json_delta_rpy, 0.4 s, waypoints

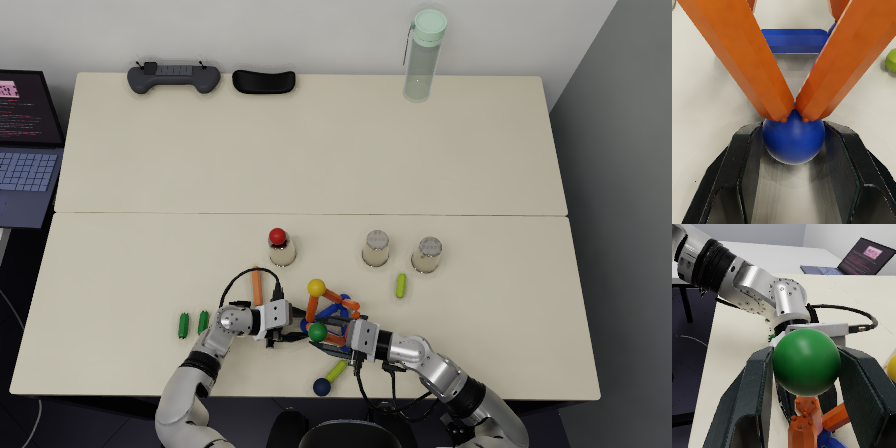R 237 34 149, 25 96 -10, 96 -24 12, 33. L 282 61 20, 3 -88 -48, -100 -3 -1, 34. Camera 39 2 1020, 42 -1 -91, -4 -100 -1

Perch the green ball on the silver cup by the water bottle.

{"right": {"position": {"x": 96.0, "y": -124.8, "z": -10.4}, "rotation": {"roll": -8.2, "pitch": 7.2, "yaw": -14.9}, "grip": 0.01}, "left": {"grip": 0.01}}
